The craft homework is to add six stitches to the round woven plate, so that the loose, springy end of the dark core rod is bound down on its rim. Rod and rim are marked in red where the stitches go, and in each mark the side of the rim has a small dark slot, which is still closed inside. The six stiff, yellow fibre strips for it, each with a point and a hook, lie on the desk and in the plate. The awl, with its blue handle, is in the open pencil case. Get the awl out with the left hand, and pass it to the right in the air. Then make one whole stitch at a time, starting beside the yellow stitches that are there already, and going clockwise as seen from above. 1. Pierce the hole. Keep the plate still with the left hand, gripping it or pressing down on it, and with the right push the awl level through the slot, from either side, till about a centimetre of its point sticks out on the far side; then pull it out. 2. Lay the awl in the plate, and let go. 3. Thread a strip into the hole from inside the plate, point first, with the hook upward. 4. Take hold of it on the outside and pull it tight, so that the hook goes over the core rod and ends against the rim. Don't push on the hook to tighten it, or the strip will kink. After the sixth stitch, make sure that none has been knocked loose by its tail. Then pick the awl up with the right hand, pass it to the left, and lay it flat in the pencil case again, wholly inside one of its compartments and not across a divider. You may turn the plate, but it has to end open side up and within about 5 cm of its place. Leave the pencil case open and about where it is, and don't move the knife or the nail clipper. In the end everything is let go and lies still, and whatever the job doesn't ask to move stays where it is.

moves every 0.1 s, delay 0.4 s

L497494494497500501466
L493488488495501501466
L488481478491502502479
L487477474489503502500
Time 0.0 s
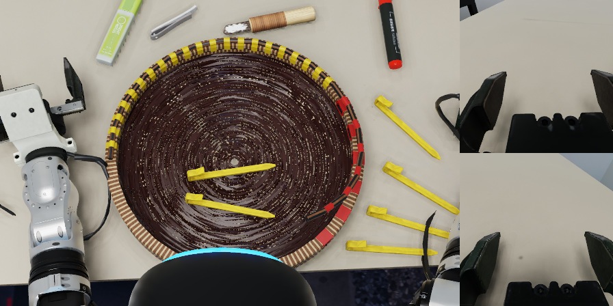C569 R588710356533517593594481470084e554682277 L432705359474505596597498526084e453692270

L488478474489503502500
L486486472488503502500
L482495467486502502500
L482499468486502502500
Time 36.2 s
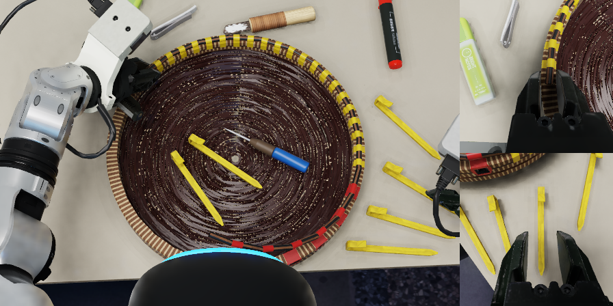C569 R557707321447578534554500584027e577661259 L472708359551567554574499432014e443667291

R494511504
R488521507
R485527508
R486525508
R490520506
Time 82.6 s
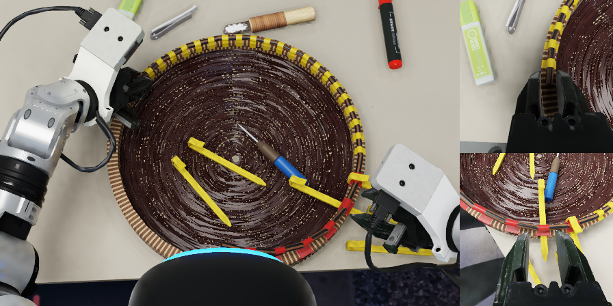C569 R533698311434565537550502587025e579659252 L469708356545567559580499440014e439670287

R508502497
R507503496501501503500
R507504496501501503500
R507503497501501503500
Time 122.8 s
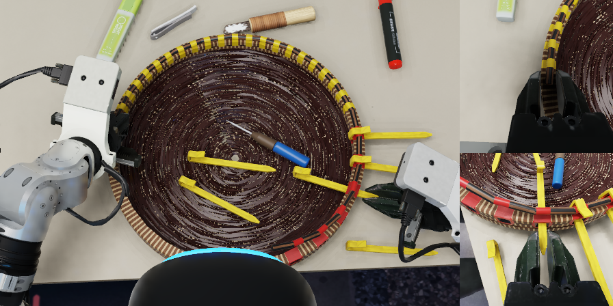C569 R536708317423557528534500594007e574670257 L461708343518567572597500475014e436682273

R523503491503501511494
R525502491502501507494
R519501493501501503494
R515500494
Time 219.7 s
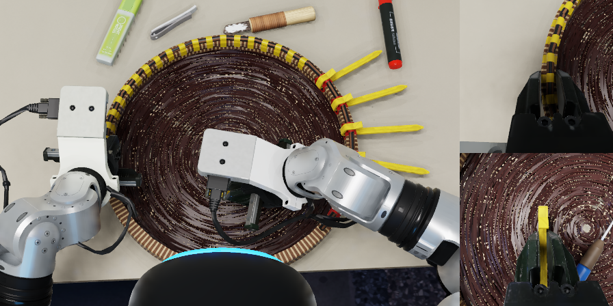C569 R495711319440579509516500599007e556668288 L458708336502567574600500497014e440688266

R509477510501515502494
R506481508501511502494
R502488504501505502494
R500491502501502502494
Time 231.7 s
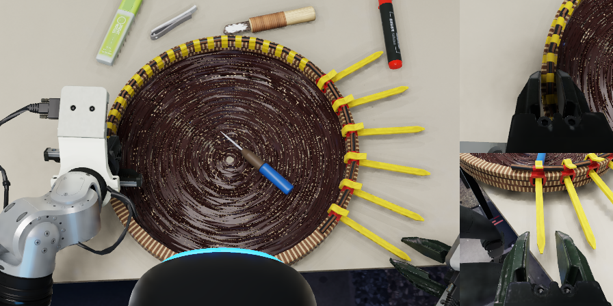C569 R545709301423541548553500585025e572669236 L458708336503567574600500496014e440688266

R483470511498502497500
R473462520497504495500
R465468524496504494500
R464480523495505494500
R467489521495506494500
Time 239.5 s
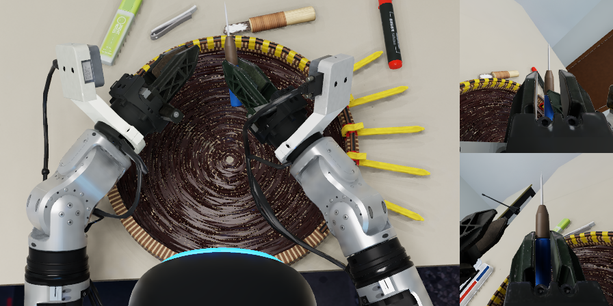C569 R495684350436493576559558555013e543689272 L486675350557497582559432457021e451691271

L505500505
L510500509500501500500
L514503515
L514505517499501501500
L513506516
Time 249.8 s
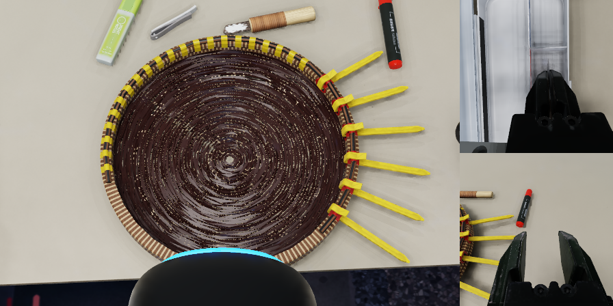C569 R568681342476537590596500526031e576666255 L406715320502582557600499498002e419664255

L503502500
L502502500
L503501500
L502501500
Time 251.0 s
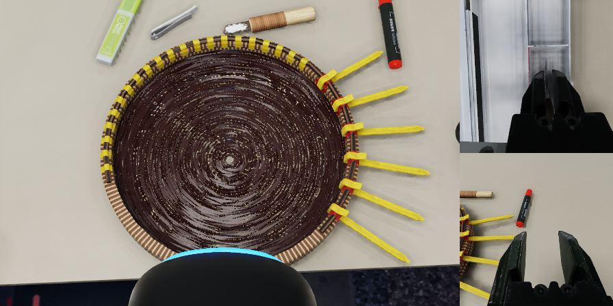C569 R568681342476537590596500526031e576666255 L407717320503582557600499497008e419665255

L499475498
L499464494501499500526
L500457490501499500526
L501460491501500500515
L503465495
L502479499
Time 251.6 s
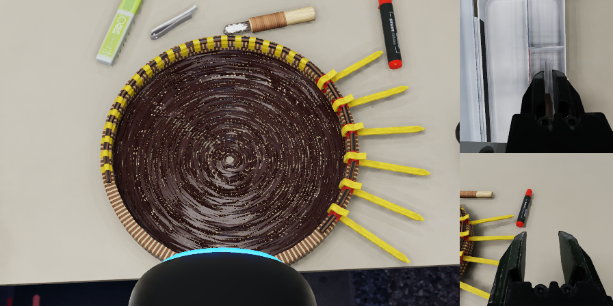C569 R568681342476537590596500526031e576666255 L406712320502583556600499497013e418662254

L501489500
L500495501
L499497500
L499498500
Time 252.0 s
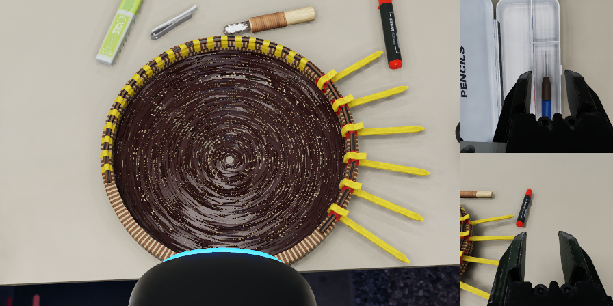C569 R568681342476537590596500526031e576666255 L406700316502583556600500497032e416656251

L499498500
hold
hold
hold
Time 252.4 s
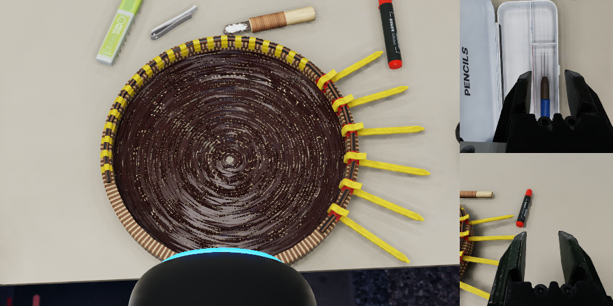C569 R568681342476537590596500526031e576666255 L406699316502582557600500497032e416655250

hold
hold
hold
hold
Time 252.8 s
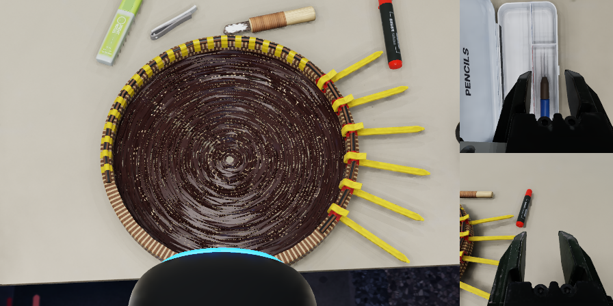C569 R568681342476537590596500526031e576666255 L406698316502582557600500497032e416655250

hold
hold
hold
hold
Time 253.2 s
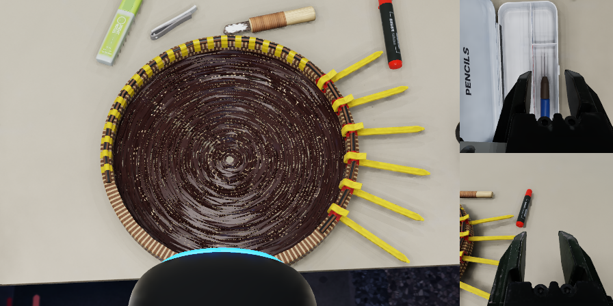C569 R568681342476537590596500526031e576666255 L406698316502582557600500497032e416655250

hold
hold
hold
hold
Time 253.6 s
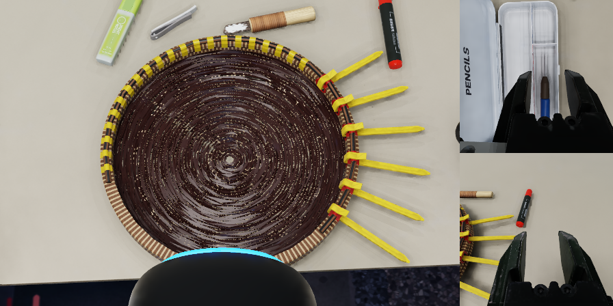C569 R568681342476537590596500526031e576666255 L406698316502582557600500497032e416655250

done
